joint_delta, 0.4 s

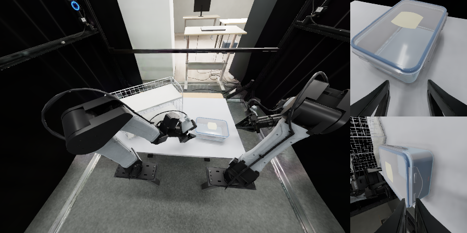R joints -44 121 78 -92 -42 -56, 248 -313 92, 9 85 -53, -6 -52 -85, 14. L joints -43 89 20 35 22 14, 211 -54 57, 31 -80 -52, -93 -36 0, 50. Camera -90 7 570, 63 7 -77, 8 -100 -3

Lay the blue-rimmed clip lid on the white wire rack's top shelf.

R506496487512497507501 L498518503518497499499
